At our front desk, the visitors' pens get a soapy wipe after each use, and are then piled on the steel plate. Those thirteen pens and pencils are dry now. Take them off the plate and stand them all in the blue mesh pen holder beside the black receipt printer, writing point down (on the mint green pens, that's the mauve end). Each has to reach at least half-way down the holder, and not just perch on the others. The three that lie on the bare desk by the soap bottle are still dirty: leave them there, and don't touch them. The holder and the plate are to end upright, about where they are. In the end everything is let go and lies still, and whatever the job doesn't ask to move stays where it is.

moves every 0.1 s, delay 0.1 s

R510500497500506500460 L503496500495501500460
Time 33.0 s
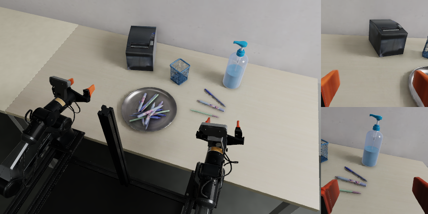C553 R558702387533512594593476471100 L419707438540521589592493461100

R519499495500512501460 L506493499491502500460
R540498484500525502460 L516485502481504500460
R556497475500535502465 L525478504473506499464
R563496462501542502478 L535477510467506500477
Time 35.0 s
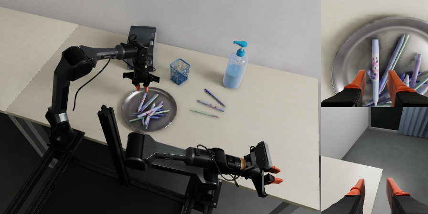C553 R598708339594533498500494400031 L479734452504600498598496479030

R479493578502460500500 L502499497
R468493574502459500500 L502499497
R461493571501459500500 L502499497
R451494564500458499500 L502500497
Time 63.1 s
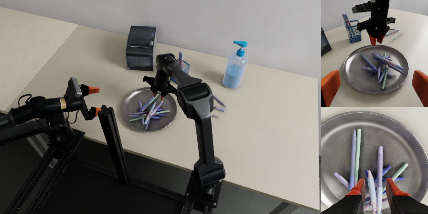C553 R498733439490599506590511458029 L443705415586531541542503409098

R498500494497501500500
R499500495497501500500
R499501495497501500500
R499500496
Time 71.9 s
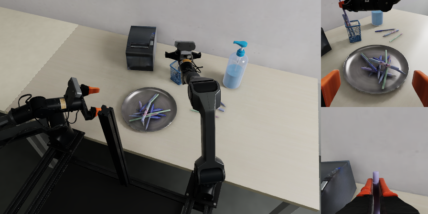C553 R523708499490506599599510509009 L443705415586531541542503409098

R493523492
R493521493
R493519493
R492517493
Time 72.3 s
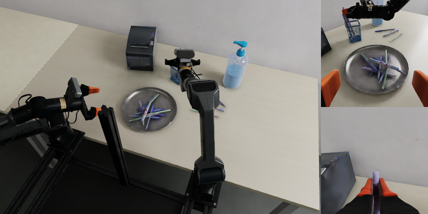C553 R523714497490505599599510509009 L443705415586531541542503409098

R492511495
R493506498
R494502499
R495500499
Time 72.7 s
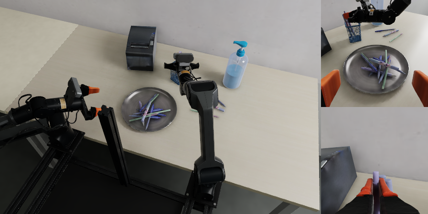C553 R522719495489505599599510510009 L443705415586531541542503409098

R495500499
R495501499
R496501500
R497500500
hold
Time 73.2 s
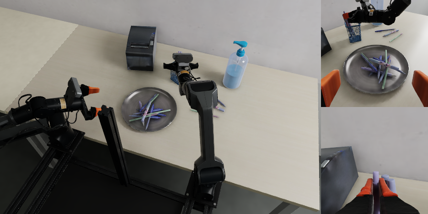C553 R521719495489505599599510511009 L443705415586531541542503409098

hold
hold
hold
R501500500500499500514
R501500500500499500509
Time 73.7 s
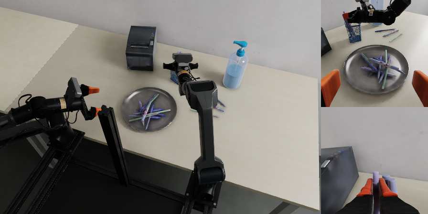C553 R521719495489505599599510511012 L443705415586531541542503409098

hold
hold
hold
hold
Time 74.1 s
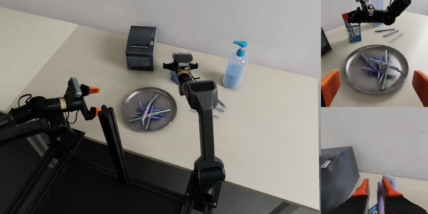C553 R521719495488505599599511511018 L443705415586531541542503409098

hold
R501498496
R502497492
R500490483499500498500
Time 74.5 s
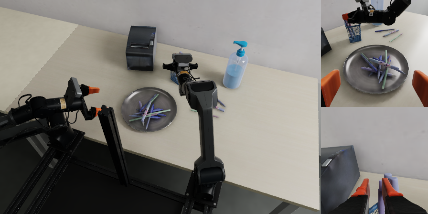C553 R520719494488506599599510512018 L443705415586531541542503409098

R498480477499499496500
R484475480496495485500
R472476486492492475500
R460487487488488466500
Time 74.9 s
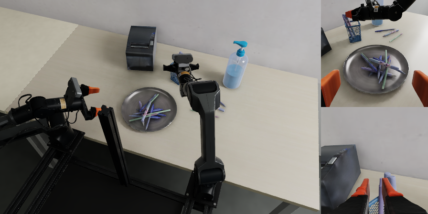C553 R519715488486510599599503513018 L443705415586531541542503409098

R454494487487485461500
R455500484487482459512
R457503480488480458512
R461507475489478459506
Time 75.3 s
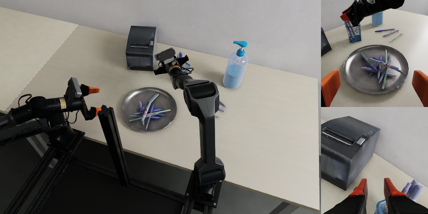C553 R505714483477533592588467533027 L443705415586531541542503409098

R463509472490476460500
R467510469490475462500
R469510467490474463500
R473509464491472464500
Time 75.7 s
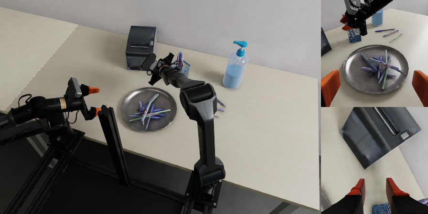C553 R494719474472555579554441560029 L443705415586531541542503409098

R475509461492470464500
R478509459492469466500
R480508458491469467500
R484507456491467468500
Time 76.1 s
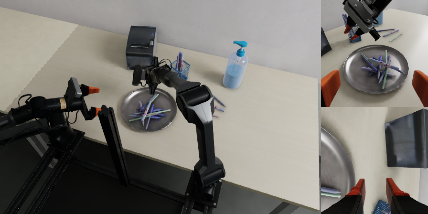C553 R486724461474574562504437577029 L443705415586531541542503409098

R488505455491466469500
R491504454490465470500
R493502453490464471500
R497499452489463472500
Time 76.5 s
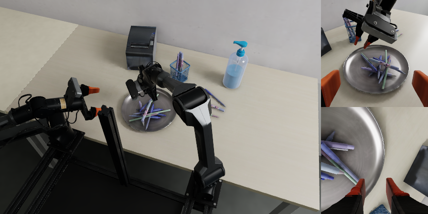C553 R482727448480587546461450577029 L443705415586531541542503409098

R499497451489463473500
R502493451488463474500
R505490452487464476500
R506489461489471481500
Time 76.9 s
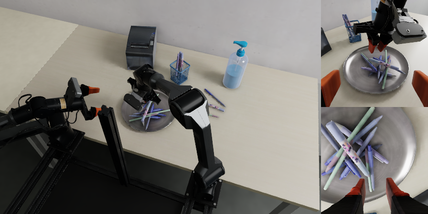C553 R481727431493596526417480553030 L443705415586531541542503409098

R506489470492478486500
R504491482495487492500
R502492491497494496500
R501493495499497498500
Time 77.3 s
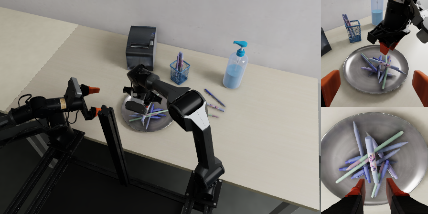C553 R482726423502599517406496533030 L443705415586531541542503409098

R500494496
R501495496
R501495497
R501496497
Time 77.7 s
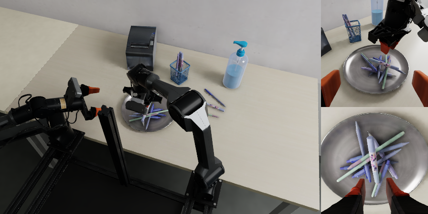C553 R483725423503599517406497533030 L443705415586531541542503409098

R500497498
hold
hold
hold
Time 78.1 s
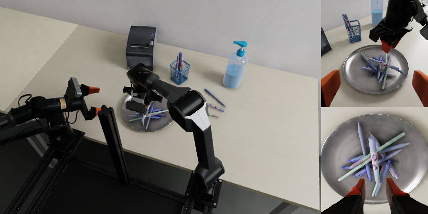C553 R483724422503599516405498532030 L443705415586531541542503409098

hold
R497512492498500499495
R494525484497500498495
R495524485497501498500
R496530487497501499500
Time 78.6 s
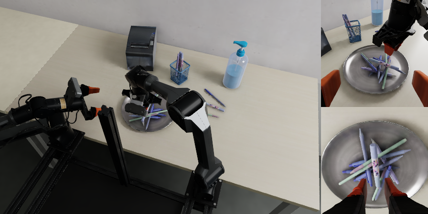C553 R482725420504599515405499531025 L443705415586531541542503409098

R497535490498501499500
R499538493
R500538496
R500531499
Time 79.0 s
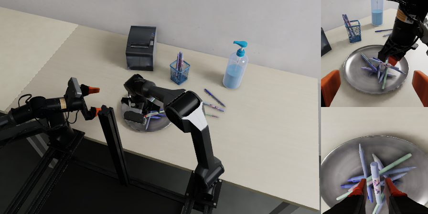C553 R481734416505599513405501530025 L443705415586531541542503409098

R501527500
R502519500
R502513499
R502510499
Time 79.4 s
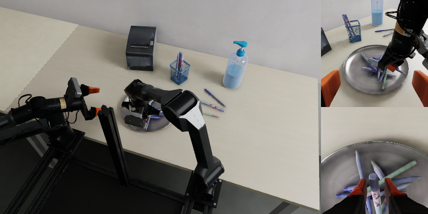C553 R481740416505599513405501530025 L443705415586531541542503409098

R502509499
R502509499499501499475
R502509499499501499475
R502507499499501499490
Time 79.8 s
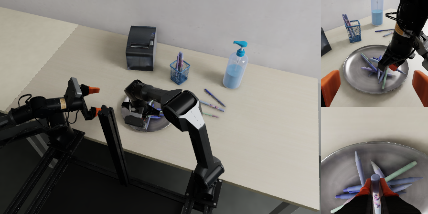C553 R481741416505599513405501530010 L443705415586531541542503409098

R502504499499501500491
R501503499499501500491
R500501499499500500491
R499491500
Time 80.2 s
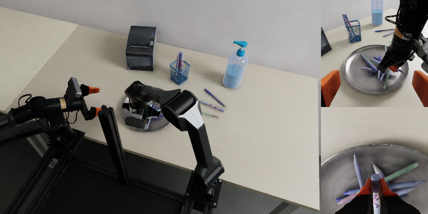C553 R481743416506599512405502531010 L443705415586531541542503409098

R500482500500501500491
R498471500
R498462499501501501491
R497455497502500502491
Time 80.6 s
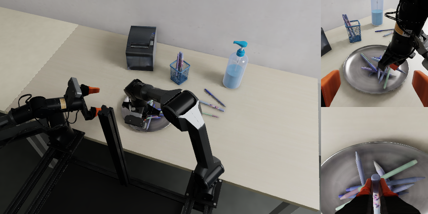C553 R481739416507599512405503532010 L443705415586531541542503409098

R497451495502499503491
R498464496
R498478497
R498489498
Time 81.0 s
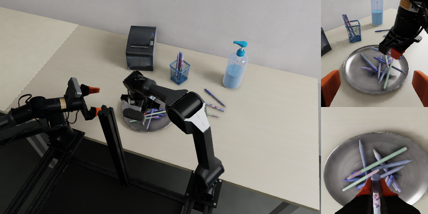C553 R481728416506599514405501532010 L443705415586531541542503409098

R498492498
R498492499
R498493499
R498495500
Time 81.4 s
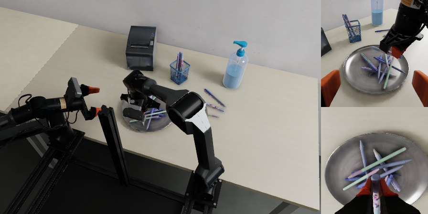C553 R481727415505599514405501532010 L443705415586531541542503409098

R499497500
hold
hold
hold
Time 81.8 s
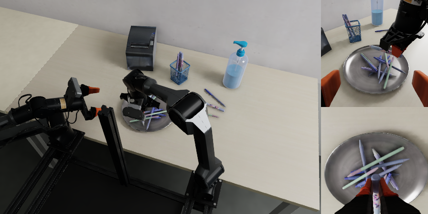C553 R481726415505599514405500531010 L443705415586531541542503409098

hold
R499497506501506502491
R498493513502511504491
R497485527505522510491
R499481540507533514491
R503478550508540517491
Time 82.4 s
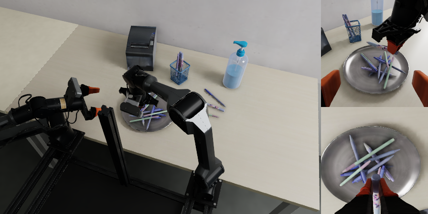C553 R479721420500598518410492542010 L443705415586531541542503409098

R504477555508543519491
R507477556508544521491
R508476557508543522491
R511475558508543524491
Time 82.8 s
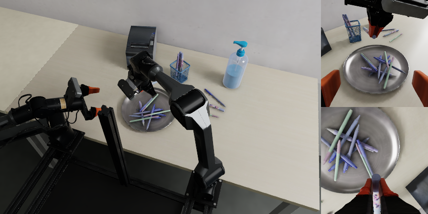C553 R480712436491595530442471576010 L443705415586531541542503409098

R514474558509542525491
R519474557509542526491
R522474557508541527491
R525474556508541528491
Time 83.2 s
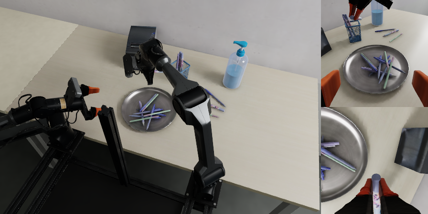C553 R483704451485589543484455588010 L443705415586531541542503409098

R528474555508540529491
R532475553509539530491
R535476552509538531491
R538477551510537532491
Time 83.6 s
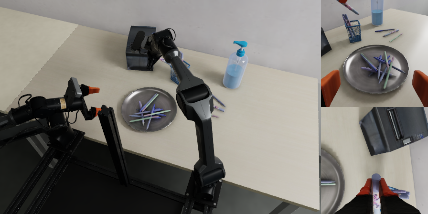C553 R493694470483578560543452576010 L443705415586531541542503409098

R541478550510537533491
R544482547511535534491
R547485545511534535491
R549493541512532535491
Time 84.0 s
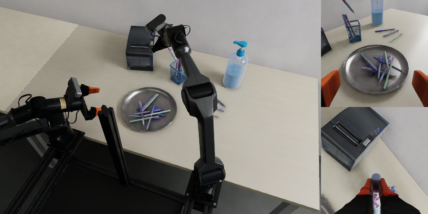C553 R506687485485566574583468546010 L443705415586531541542503409098

R551501538512531535491
R542507528510524528491
R533510520508518522491
R519509512505510513491
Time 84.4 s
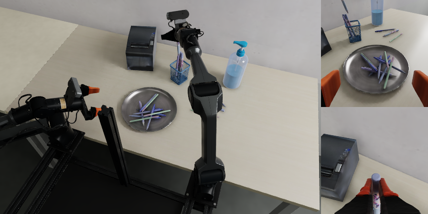C553 R520686495491553585599496513010 L443705415586531541542503409098

R511506508503505507491
R506503505502502503491
R505504504
R506504504
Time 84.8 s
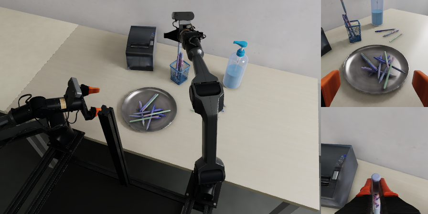C553 R522687496491550586600503508010 L443705415586531541542503409098

R506504504
R505503503
R504503502
R502502501
